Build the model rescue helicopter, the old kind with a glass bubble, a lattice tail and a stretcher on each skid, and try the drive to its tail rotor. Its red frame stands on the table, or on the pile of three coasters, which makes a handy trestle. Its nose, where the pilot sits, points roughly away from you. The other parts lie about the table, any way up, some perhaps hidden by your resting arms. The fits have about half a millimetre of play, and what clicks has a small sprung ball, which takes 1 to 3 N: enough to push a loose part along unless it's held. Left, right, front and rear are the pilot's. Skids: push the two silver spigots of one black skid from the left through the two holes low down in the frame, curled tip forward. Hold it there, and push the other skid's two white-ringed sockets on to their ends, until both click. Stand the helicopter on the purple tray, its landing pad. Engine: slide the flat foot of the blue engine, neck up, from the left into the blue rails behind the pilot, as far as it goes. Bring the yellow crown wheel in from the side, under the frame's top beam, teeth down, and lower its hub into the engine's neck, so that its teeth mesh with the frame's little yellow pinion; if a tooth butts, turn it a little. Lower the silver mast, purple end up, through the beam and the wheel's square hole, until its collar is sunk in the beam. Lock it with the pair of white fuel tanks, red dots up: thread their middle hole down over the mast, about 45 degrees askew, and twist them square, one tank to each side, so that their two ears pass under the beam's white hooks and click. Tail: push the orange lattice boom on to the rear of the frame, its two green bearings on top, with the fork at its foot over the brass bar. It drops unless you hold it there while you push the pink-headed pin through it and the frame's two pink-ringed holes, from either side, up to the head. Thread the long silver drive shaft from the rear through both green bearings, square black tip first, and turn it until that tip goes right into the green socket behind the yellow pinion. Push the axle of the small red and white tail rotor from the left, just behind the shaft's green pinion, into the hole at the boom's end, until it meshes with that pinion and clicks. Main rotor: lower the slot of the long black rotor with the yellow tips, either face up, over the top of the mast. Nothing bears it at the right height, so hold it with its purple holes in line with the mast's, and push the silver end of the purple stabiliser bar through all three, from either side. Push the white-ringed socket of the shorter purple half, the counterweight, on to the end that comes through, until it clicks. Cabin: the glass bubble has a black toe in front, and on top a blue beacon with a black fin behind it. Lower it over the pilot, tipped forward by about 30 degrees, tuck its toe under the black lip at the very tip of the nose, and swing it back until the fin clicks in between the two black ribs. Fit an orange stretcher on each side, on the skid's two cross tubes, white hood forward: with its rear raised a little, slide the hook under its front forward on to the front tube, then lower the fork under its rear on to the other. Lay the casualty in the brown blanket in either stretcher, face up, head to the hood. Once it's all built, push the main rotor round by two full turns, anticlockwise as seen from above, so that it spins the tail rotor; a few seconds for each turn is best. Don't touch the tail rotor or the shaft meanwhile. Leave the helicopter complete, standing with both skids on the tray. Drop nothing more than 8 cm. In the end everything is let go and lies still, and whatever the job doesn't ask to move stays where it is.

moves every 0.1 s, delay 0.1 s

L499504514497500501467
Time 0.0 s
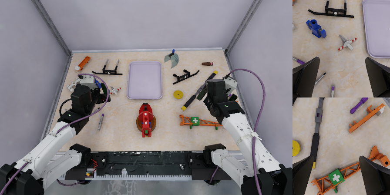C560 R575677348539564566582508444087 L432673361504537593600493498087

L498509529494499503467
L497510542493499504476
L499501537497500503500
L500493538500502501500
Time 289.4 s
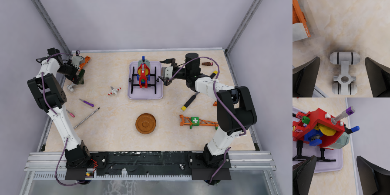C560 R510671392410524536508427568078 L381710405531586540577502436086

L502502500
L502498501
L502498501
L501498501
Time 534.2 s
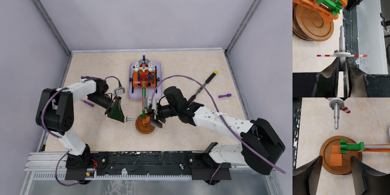C560 R493685325413549500500500600054 L466685324587533464499427431012

hold
hold
hold
hold
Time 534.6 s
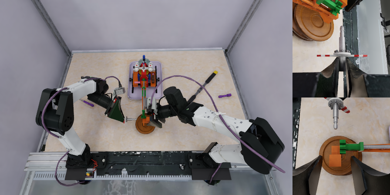C560 R493685325413549500501501600054 L466685324587533464499427431012

hold
R500500500500500500460
R500500500500500500460
R500500500500500500460
R500500500501500500481
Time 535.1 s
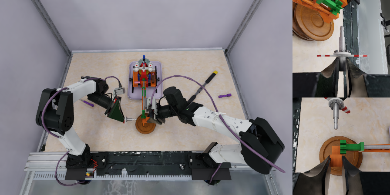C560 R492685325413549500500501600020 L466685324587533464499427431012

R500500500501500500481
R501500500501500500481
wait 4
L504500500
L507501500
L510501501
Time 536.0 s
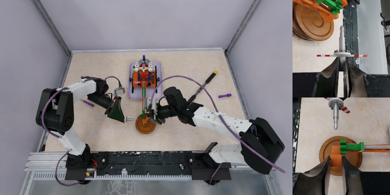C560 R492686325413549500501500600020 L466686324587533464500427432012

L512501501
L513500503
L513499503
L511497504
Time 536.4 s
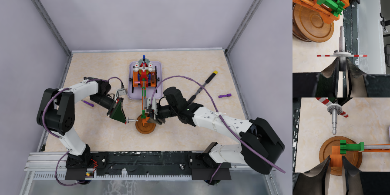C560 R492685325413549500501500600020 L468687324586534463501426433012

L509496504503499498490
L507494504503499498490
L506494503503500498490
L505493502504500497490
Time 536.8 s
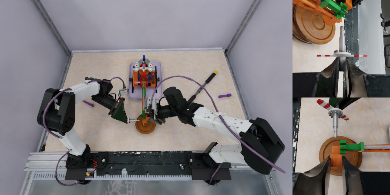C560 R492685325413549500501500600020 L469688324586535463502425434012

L505493502504500497490
L504493503504500497490
L503494502503500497490
L503495502502500498490
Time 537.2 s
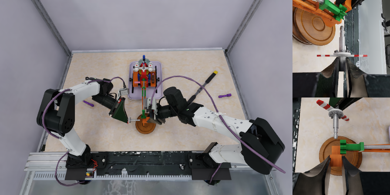C560 R492685325413549500501500600020 L470687324586535463501427432012

L502497502
L502497501
L501497501
L501498501
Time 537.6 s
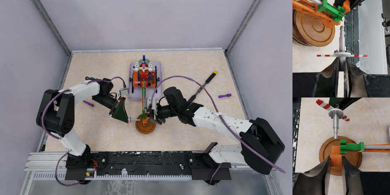C560 R493685325413549500501500600020 L470687324586535464501427432012

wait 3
L500499501
L501499501500500499490
hold
hold
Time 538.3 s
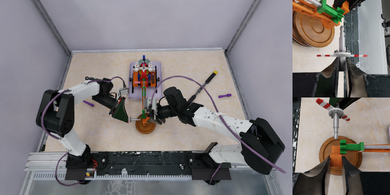C560 R493685325413549500500500600020 L470686324587534464500427432012

hold
hold
hold
hold
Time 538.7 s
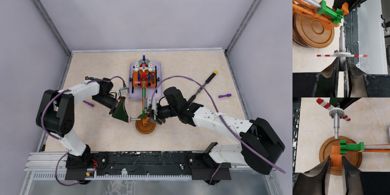C560 R493685325413549500500500600020 L471686324587534464500427431012

hold
L501501499
L503501499
L505501500
L506501500
L507501501
L509501501
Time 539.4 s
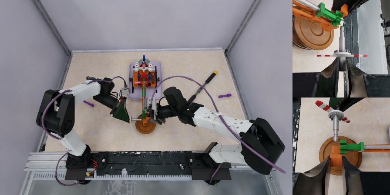C560 R493685325413549500500500600020 L472686324587534463499427432012

L507500501
L507500501
L507500501
L506500500
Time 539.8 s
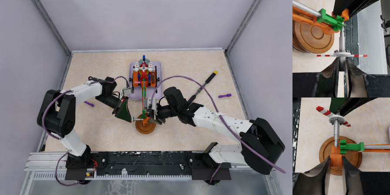C560 R493685325413549500500500600020 L474686325587534463499427432012

L507500499
L507500499
L505500499
L503501498
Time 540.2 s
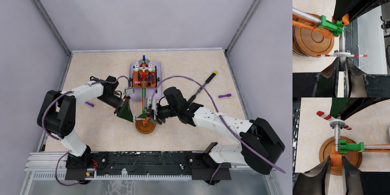C560 R493685325413549500500500600020 L477686325587534463499427432012

L500501498
L499501498
L499501497
L499501497
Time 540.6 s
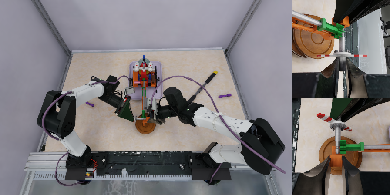C560 R493685325413549500500500600020 L477686325587534463500427432012

L499501498
hold
hold
hold
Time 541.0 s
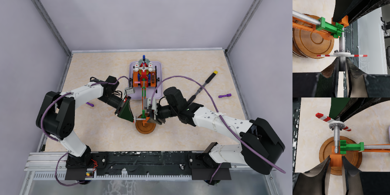C560 R493685325413549500500500600020 L477686325587534464500427432012

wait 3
L501501500
L503501500
L504500500
L505500500
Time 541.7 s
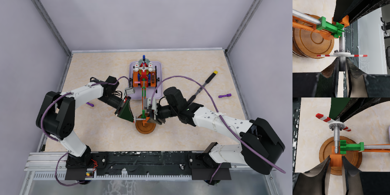C560 R493685325413549500500500600020 L477686325587534464500427432012

L506500500
L506500500
L504499500
L503499500
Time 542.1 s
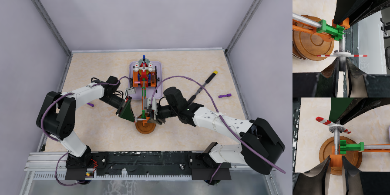C560 R493685325413549500500500600020 L479686324587533464500426433012

hold
hold
L505500500
L509499500
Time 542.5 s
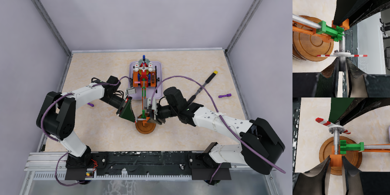C560 R493685325413549500500500600020 L479686324587533464500426433012

L510499500
L511499501
L509499500499500500490
L509499500
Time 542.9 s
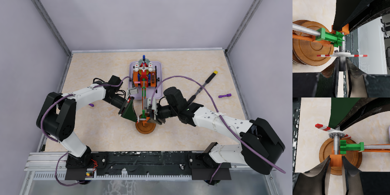C560 R493685325413549500500500600020 L482686324587533464500427432012

L509499500
L509499500
L506499501
L505499501
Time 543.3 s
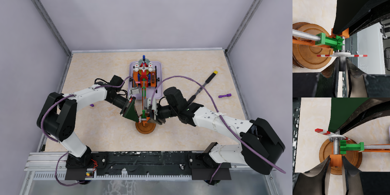C560 R493686325413549500500500600020 L484686324587533464501425434012

L504499501
R498499501 L504499501
L504499501
L504499502
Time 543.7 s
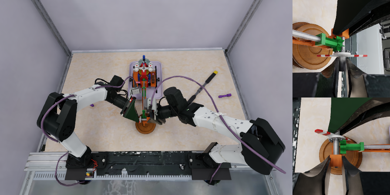C560 R493686325413549500500500600020 L484686324587533464501424435012

L504499502
L504499502
L504499502
L504499502
L503499502
L503499502
L503499502
R499499501 L502500501501500500490
L500500501500500500490
R499499501
hold
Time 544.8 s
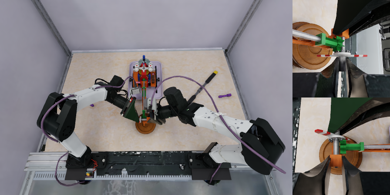C560 R493686325413549500500500600020 L484686324587533464502424435012

R499499501499500500531 L500500501500500500525
R499499501499500500531 L500500501500500500525
R499499501500500500529 L500500501500500500523
R499497501 L498500501
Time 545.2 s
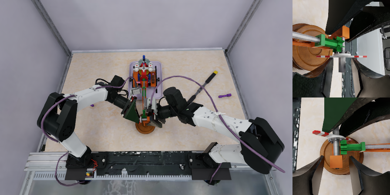C560 R493686325413550500501503600048 L485686324587533463501425434035

R499496502503499501500 L497500501
R499496502503499501500 L497500502
R499496501503499501500 L497500501
R500497501 L498500501
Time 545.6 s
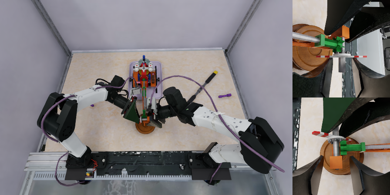C560 R493686325413550500502503600050 L485686324587533463500425434036

R500497501 L498500500
R500498501
R500497500
R500498500
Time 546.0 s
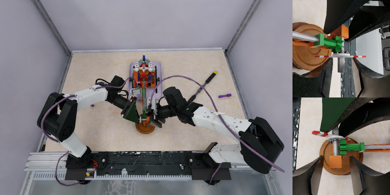C560 R493686325413550500501502600050 L484686323587533463501424435036

hold
hold
hold
hold
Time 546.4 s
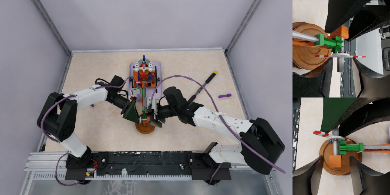C560 R493685325413549501501500600050 L484686324587533463501424435036

hold
R502496501 L497498503
R504490501 L494496506
R507480501 L490492510
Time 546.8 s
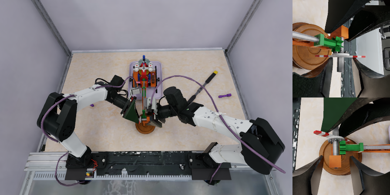C560 R492684325413549501501500600050 L484685325587533464501425434036

R510473500 L487492510
R512471497 L483491509497501501500
R515474496496500498500 L481490507496501502500
R517481494494501496500 L480489506496501502500
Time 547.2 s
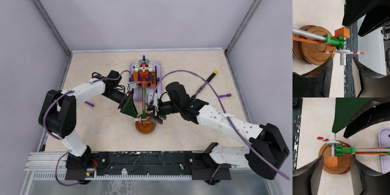C560 R493673327411546503501495600050 L480681332588533466501427432036

R517486494493501496500 L480488504495502502500
R518497496491505494500 L486493498495502502500
R518505500490507494500 L491498494495502502500
R521512504489512493500 L495502489495502502500
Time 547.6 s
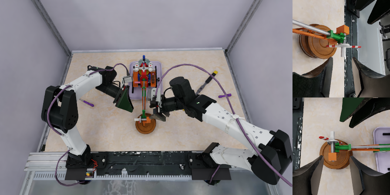C560 R497668327412548505504497600050 L476677335588533466501427432036

R523514509488517492500 L497503491496502502500
R526514513488522491500 L498504493496501502500
R529515515487525490500 L498504494497501502500
R532517518486528490500 L499504495497501502500
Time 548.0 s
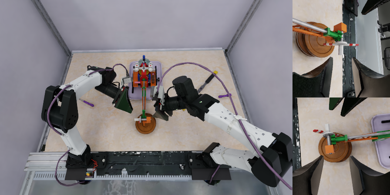C560 R501669330416552512516502599050 L475677334588533464500426433036

R533519519486529490500 L499504496497501502500
R533518519486530490500 L499504497
R533518518487530491500 L499503498
R534517518487531492500 L499502499
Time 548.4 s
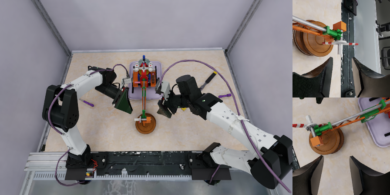C560 R508673335425560527539508592050 L475677333587532463501424435036

R534517519488532492500
R535516519489532493500
R535517519489532493500
R536517520490532493500
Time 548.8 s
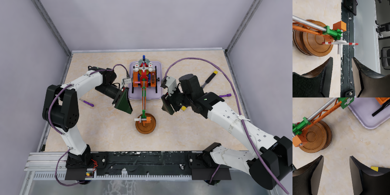C560 R516676341437567540562512577050 L475677333587532463501424435036

R535518520490533494500
R535518520490533494500
R535518520491533494500
R536518520492533494500
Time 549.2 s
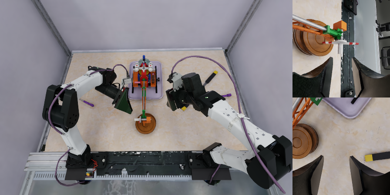C560 R524679347453572551581513557050 L475678333587533463501424435036

R537517520493533495500
R537516521494534495500
R537515521495534495500
R537514522496534495500
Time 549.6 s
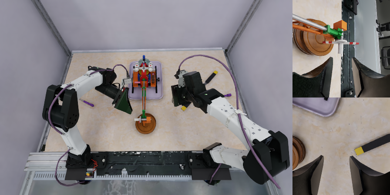C560 R533682352471576558594511533050 L475678333587533463501424435036

R537514522497534495500
R538513523499534495500
R538512523500534496500
R539512523502534496500
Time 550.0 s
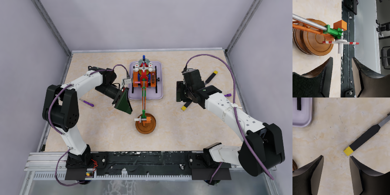C560 R541686358490579561600508506050 L475678333587533463501424435036

R539511524503535495500
R539511524504535495500
R540510525505535494500
R541510524506534494500
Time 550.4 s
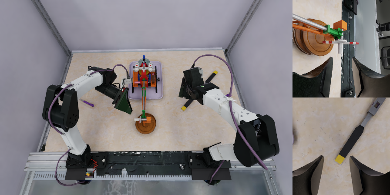C560 R549689364510578562598505479050 L475678333587533463501424435036

R542509524507534494500
R544510524507534493500
R545510524507533493500
R537507518506526494500
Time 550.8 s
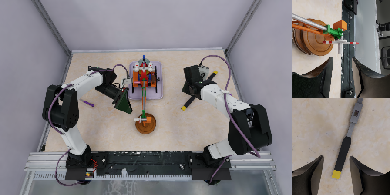C560 R558693371529575560588503453050 L475678333587533463501424435036

R534507515504521495500
R531505512503516496500
R531506513502514496500
R529508510501513496500
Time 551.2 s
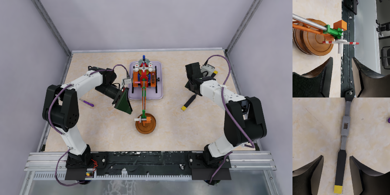C560 R565694377540572557580503440050 L475678333587533463501424435036

R523510506500510496500
R519511504500508497500
R517511503500507497500
R516512502499507497500
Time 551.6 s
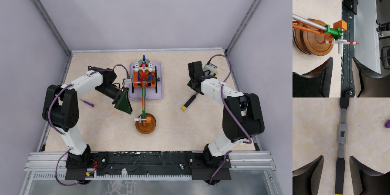C560 R569696380543571556577504436050 L475678333587533463501424435036

R516515501498506497500
R516516500498506497500
R515513500499505497500
R514510498499505497500
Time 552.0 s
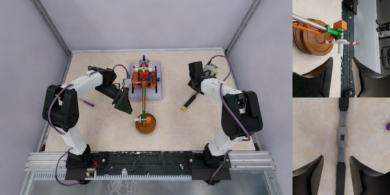C560 R570698381544571556576504435050 L475678333587533463501424435036

R512510496498504497500
R512511493497504496500
R512511492496504496500
R512512492496504496500
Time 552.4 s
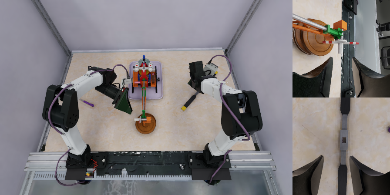C560 R570697382544570557576506435050 L475678333587533463501424435036

R512511491496504496500
R509509492496503497500
R506506493497502498500
R503504494
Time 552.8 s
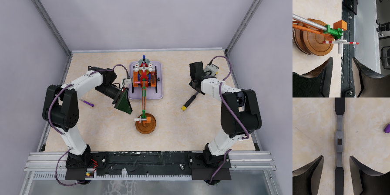C560 R572699382547569554574502433050 L475678333587533463501424435036

R501504495
R500503496
R500502497
R500501498
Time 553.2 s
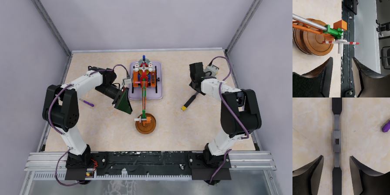C560 R573700381548570553574501432050 L475678333587533463501424435036

hold
hold
hold
hold
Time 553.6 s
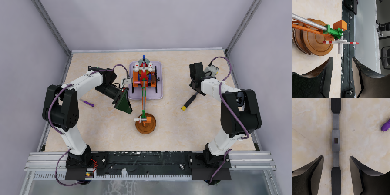C560 R573700380548570553574500432050 L475678333587533463501424435036

hold
R500504502
R501509504
R503515506
R503517508
R501512509
R499505510504499501500
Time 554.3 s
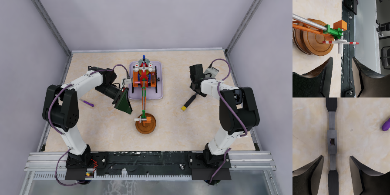C560 R575705380549571550573498431050 L475678333587533463501424435036

R498501511504499501500
R499503511504499501500
R500506510503499501500
R500507509502498501500
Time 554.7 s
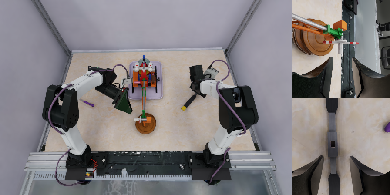C560 R575707381549571550572499431050 L475678333587533463501424435036

R500507509502498501500
R499506509502498501500
R499507510502498501500
R498505509502497501500
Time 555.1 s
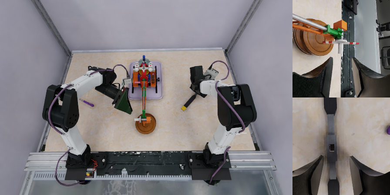C560 R576710382550571550572499430050 L475678333587533463501424435036

R497503508502497501500
R497500507503497502500
R496499507503497502500
R496499506502497502500
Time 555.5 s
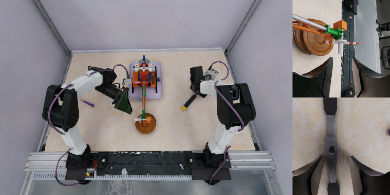C560 R577711382550570550571499430050 L475678333587533463501424435036

R495498506502497502500
R495498506502497502500
R496498505
R498499503
